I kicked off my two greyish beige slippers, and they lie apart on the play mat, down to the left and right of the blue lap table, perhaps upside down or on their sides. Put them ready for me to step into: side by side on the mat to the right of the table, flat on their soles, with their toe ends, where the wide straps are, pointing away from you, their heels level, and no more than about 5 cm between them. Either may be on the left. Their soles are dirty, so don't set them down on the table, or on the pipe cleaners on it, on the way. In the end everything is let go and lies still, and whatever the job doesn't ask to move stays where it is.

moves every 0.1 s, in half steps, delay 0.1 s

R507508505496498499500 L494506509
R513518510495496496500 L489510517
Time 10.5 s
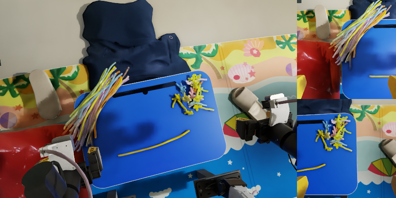C580 R602663258488588545598502522094 L469661230490587549597498524094

R532538523488492493500 L474524537498500499500
R547554532485488490500 L463534554496498499500
R566580544478482489500 L446554571
R579596549476474490500 L433566581494498500500
R592606550475470492500 L426580582494498500500
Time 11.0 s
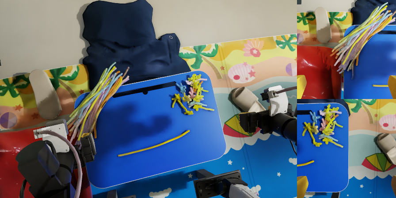C580 R614675264492594532597499525094 L460669242490588547597497525094

R595610547478466495500 L424588582494500500500
R598610540481466499500 L424594577
R598610535485466500500 L424598571496500500500
R600612530488468504500 L426604565
R600612525490468504500 L428608561496500499500
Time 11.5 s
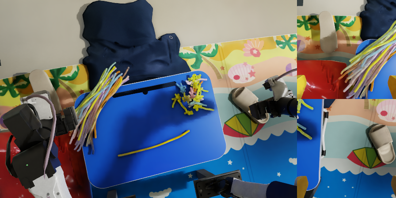C580 R636699273491598515592503539094 L444690260488589544596499528094

R602612520491470505500 L429614558
R604608520496470505500 L430618556
R607604519503472503500 L432618552500500500500
R608602516506472500500 L432616552
R607606508506474500500 L434614551504500500500
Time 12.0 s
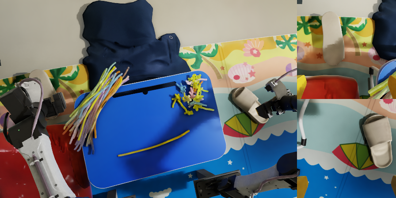C580 R658725274486599505586510550094 L430716272487590542595500530094

R606610504506474500500 L434614551506498502500
R604614499504474500500 L433610553511498504500
R604616492505474498500 L435608554515498506500
R602618487508474497500 L439612549514496508500
R602618483507474494500 L443618546514494508500
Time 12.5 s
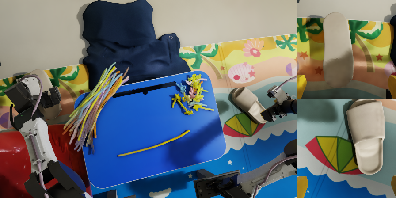C580 R679751272484599504579510560094 L418745281483588545595502533094

R591618478507476494500 L449616542515492506500
R580616478506478491500 L452612539513492505500
R559600483505480493500 L459590533511490504500
R546586486504484495500 L462570530510492506500
R532558496504488495500 L467540528510494506500
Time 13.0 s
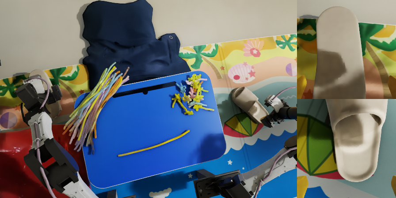C580 R692775266485599504572508569094 L412770287479584550593502536094

R523540501504492495500 L470520527509494506500
R518520503504494495500 L475502520507496503500
R517510505504498495500 L478492517507496503500
R516506504 L481490516507498503500
R514506503 L481490514507498505500
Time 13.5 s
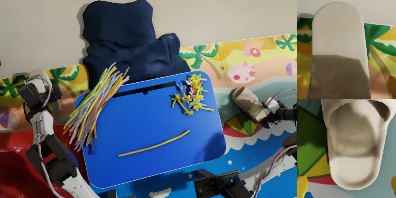C580 R693779266486599505570506571094 L411774288478584551593502537094

R514506502 L481492514505498504500
R514506503 L482492512505498504500
R511504500 L486494507
R507504499 L490500503
R504502500 L494502500
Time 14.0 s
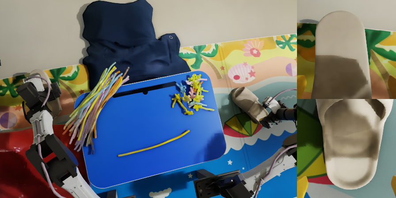C580 R694779266487599506570505571094 L409773290477582552593503537094

L496500500
hold
hold
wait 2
R501508498 L496506500503500497500
R503518497 L490512503506502496500
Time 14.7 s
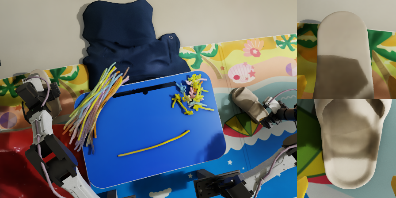C580 R695780266488599506570505571094 L409773290476582553593503538094

R504534495 L485528505507502494500
R505548493498502499500 L489538506510504491500
R502550494 L497542514508506490500
R499548497 L503540519506508491500
R498540499 L508532523505506493500
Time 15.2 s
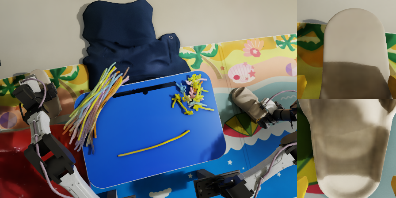C580 R695789266488599505570505571094 L404780292476579556592500539094

R497536501 L511530522502506494500
R497526503 L514532514500506494500
R497520503 L517532507499506493500
R499510504 L522528500497504492500
R500502504 L523524496494504493500
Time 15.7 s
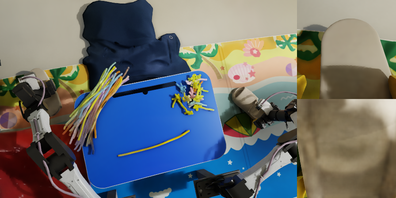C580 R695795265488599505570505571094 L402782295476577559592499538094

R499500504 L524522494494504493500
R499500504 L523522496496504494500
L523522496496504494500
L523522496496506494500
L519520495495504496500
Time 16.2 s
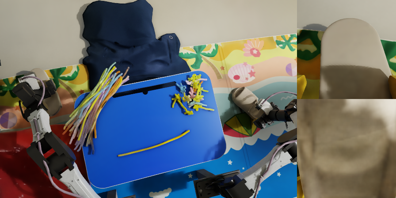C580 R695795266488599505570505571094 L402782295477578559592498538094

L516518493495504496500
L510516491
L506514491
L500508494
L494504493
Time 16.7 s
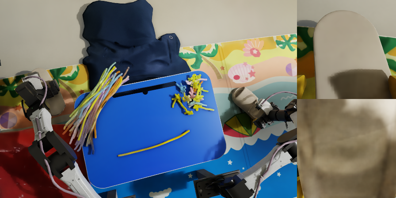C580 R695795266488599505571504571094 L405784296481579558593496536094

L492500493
L493500495
L493500495
L493500495
L495500496
